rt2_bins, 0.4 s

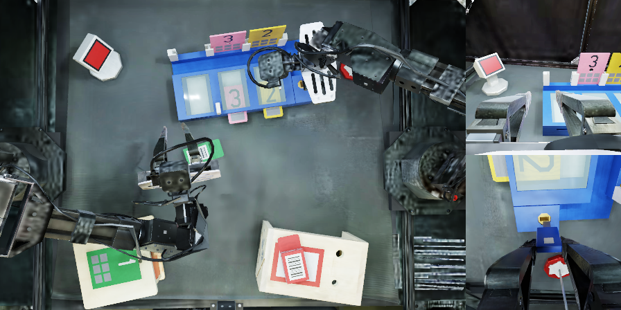R 203 -179 97, 1 -2 -100, 99 14 1, 25. L 80 100 150, 96 14 -25, 15 -99 0, 29. Camera -1 1 853, 5 -2 -100, 0 -100 2

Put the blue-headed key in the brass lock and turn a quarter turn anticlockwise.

0 128 128 127 128 128 128 200 128 128 128 128 128 128 142
